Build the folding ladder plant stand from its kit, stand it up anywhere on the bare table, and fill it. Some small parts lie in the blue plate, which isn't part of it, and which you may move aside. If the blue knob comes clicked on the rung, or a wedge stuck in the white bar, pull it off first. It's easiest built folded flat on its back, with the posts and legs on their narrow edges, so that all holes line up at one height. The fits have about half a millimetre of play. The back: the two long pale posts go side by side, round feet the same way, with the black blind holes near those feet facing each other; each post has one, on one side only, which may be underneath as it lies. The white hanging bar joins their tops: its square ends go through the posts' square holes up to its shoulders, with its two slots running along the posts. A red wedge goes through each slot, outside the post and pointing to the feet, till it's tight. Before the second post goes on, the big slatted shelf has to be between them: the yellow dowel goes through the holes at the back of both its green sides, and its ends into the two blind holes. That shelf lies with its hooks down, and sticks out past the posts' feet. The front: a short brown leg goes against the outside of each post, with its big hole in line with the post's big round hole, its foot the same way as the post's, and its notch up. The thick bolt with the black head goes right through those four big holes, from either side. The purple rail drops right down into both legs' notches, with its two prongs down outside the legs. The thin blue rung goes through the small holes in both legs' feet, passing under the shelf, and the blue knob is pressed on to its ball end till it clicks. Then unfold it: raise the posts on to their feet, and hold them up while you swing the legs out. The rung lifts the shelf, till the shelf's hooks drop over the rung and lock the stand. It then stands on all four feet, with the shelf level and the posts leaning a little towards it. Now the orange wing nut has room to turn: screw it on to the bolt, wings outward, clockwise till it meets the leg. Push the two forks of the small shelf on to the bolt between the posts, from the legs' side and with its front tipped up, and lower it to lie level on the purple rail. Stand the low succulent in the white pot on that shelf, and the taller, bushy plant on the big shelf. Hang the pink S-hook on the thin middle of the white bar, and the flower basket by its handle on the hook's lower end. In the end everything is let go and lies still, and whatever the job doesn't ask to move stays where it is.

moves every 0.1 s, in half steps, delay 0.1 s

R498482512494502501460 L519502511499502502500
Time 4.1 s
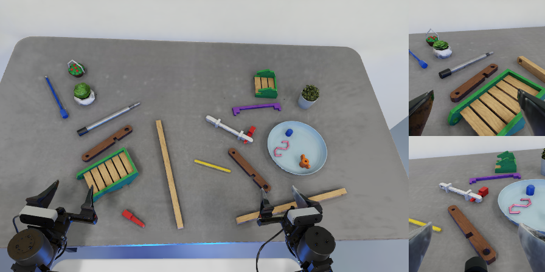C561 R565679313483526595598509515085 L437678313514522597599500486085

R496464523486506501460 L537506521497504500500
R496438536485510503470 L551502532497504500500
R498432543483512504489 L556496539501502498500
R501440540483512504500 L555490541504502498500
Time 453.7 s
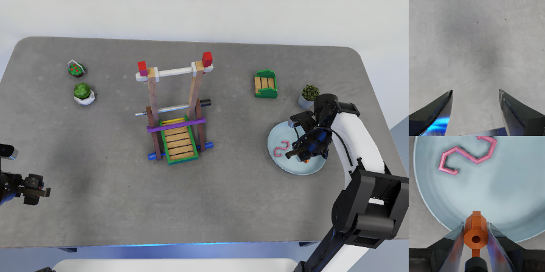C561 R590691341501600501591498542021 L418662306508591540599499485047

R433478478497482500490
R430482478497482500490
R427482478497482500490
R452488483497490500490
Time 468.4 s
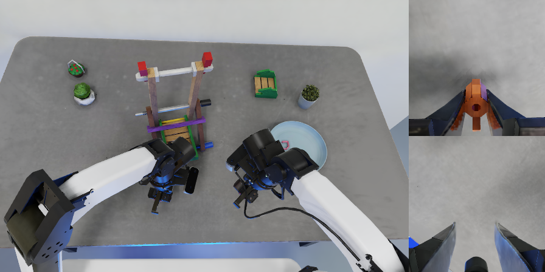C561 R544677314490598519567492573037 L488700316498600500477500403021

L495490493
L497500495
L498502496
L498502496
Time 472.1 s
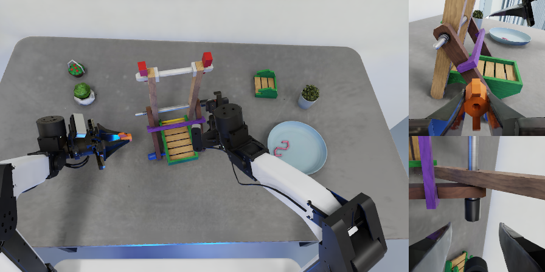C561 R522668367477550583484413547046 L463681350593519533535488407021

R499502504 L466464534523516482490
R499502504 L479478519515512489490
R499502504 L495484519511510493490
R499502504 L505488522511508496490
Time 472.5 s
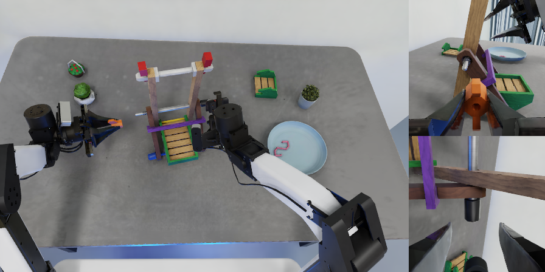C561 R522668367476550583484413547046 L458676357596506527527496404021

R499502504 L508492522511508496490
R499502504 L506492515510506498490
L509496508506504499490
L513498503
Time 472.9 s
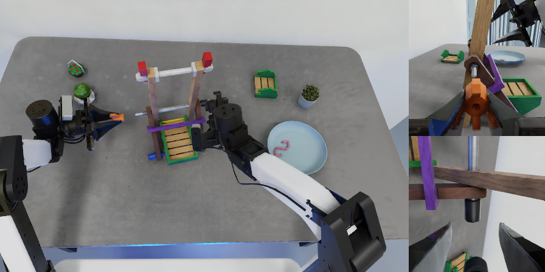C561 R521669367476550584484413547046 L459675361597502523523500403021

L516504503
L513506506
L512506507
L509502505
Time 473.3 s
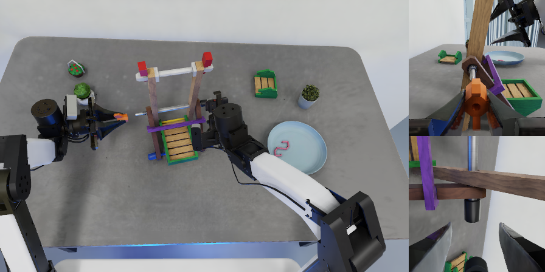C561 R521669367476550584484413547046 L462676361598503522522500402021

L505500504
hold
hold
hold
hold
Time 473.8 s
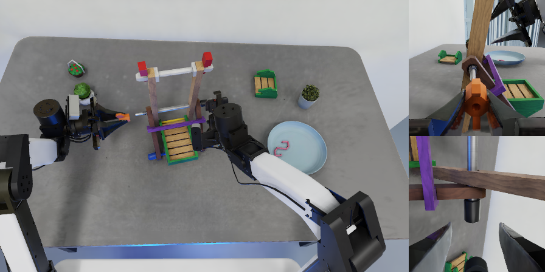C561 R521669367476549584484413547046 L463676362597503522522500403021

hold
hold
hold
hold
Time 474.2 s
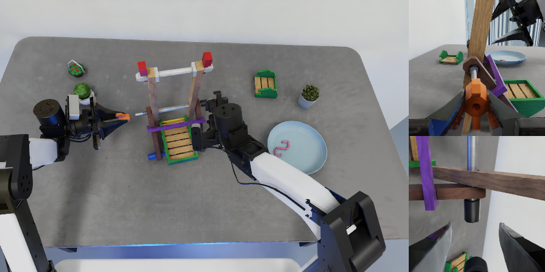C561 R521669367476549584485413547046 L462676362597502523523501403021

R498510512
R495520525500502500500
R493526530
R493522528
R496516523
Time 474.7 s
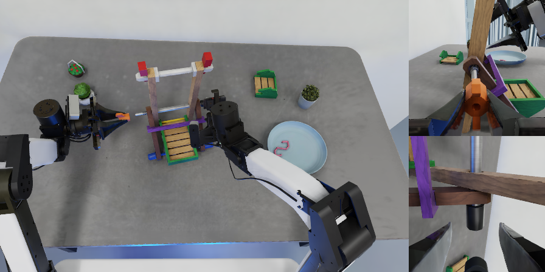C561 R520672372477550584485413548046 L462676362597502523523501403021

R497512519
R496508515
R494508513
R497506510
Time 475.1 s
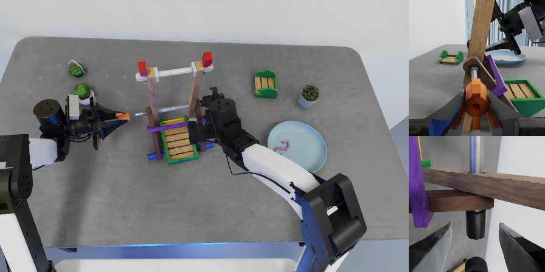C561 R520675375477549584486413547046 L462676362597502523523501403021

R498508509
R498506512
R497508510
R498506506500500497494
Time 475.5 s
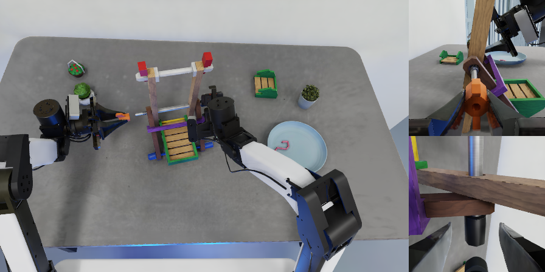C561 R519676377477549584486413547046 L462676362597502523523501403021

R499502502500500497494
hold
hold
R501504498
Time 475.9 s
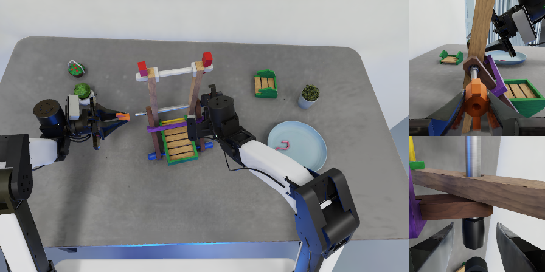C561 R519676378477549584486413547040 L462676362597502523523501403021

R501504498
hold
hold
hold
hold
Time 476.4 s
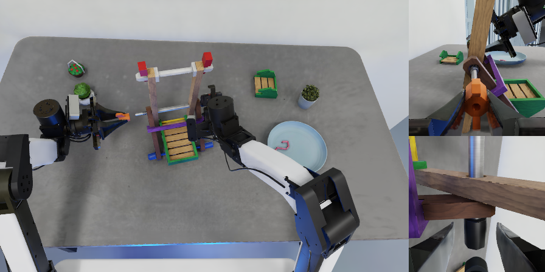C561 R519676378477550584485413547040 L462676362597502523523501403021

hold
R500500500500500500460
R500500500500500500460
R500500500500500500474
R500500500500500500480
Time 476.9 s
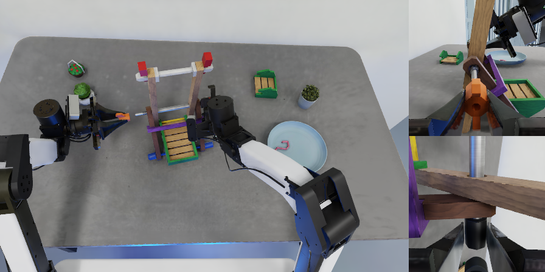C561 R519676378477550584485413547021 L462676362597502523523501403021

R500500500500500500480
R500500500500500500480
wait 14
R494500498
R487500497
R490500497
R494500498
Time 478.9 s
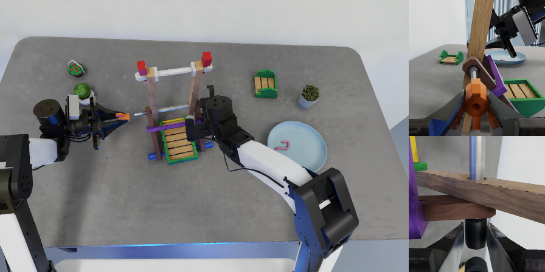C561 R518676378478550584485413547021 L462676362597502523523501403021

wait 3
L499498502
L497496503498498499490
L499496502
hold
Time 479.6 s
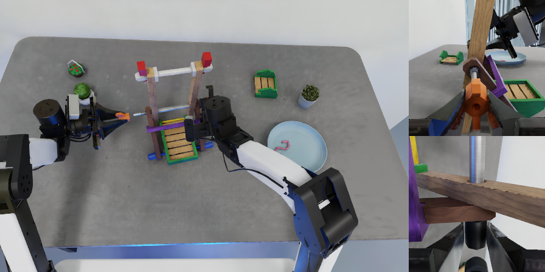C561 R518676378478550584485413547021 L462675362597502523523501403021

L504500501
L510500503
L513500503
L513500503
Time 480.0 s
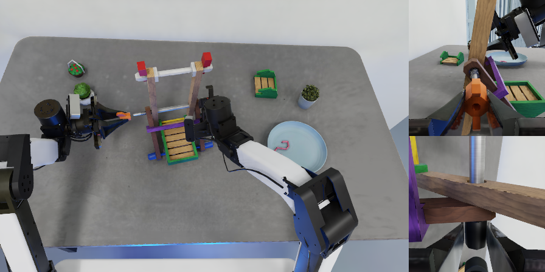C561 R518676378478550584485413547021 L463675362597502523523500403021

L512498505
L513498506
L516498506
L518500507
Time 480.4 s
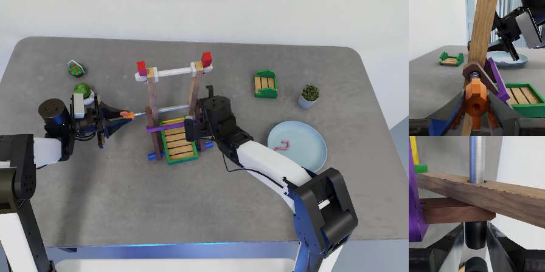C561 R518676378478550584485413547021 L466675363597502523523501403021

L519500505
L516500506
L512500505
L512500505
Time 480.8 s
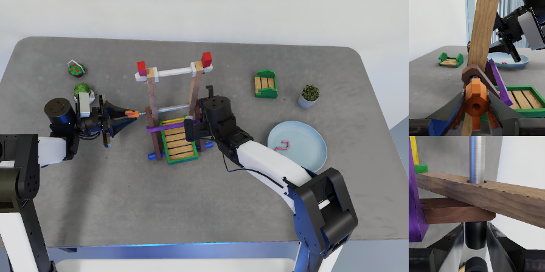C561 R518676378478550584485413547021 L469675364597502523523501403021

L513500503
L513500503
L512500505
L513500503
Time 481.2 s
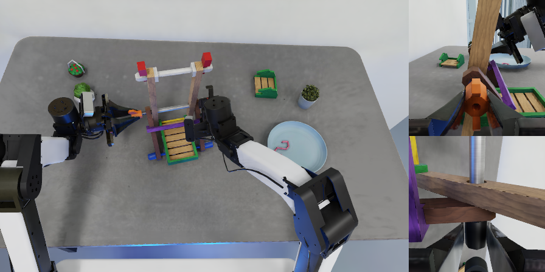C561 R518676378478550584485413547021 L471675365597502524524501403021

L509502502
L504502501
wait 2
L503502500484500494490
L504502501468500491490
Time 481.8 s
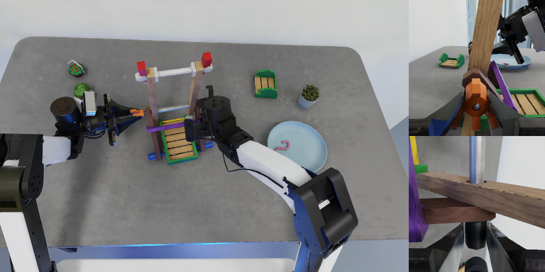C561 R518676378478550584485413547021 L472675365597502524524500403021

L506500499427500481490
L503500500395500472490
L503502500378500468490
L503500500374500467490
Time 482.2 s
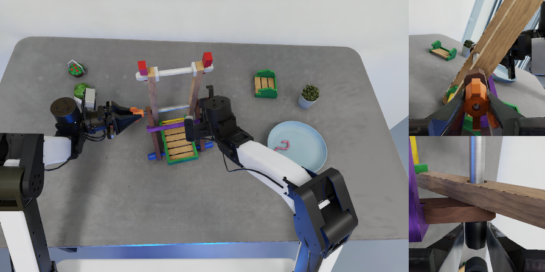C561 R518676378478550584485413547021 L472675364597501523521454414021

L504500501374500467490
L504502501371500467490
L506502502401500475490
L506502502429500482490
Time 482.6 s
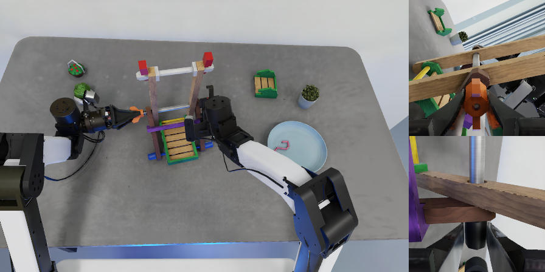C561 R518676378478550584485413548021 L472673364597500523507405469021

L507502504419498479490
L507502504394498474490
L507504504377498470490
L507504504372498469490
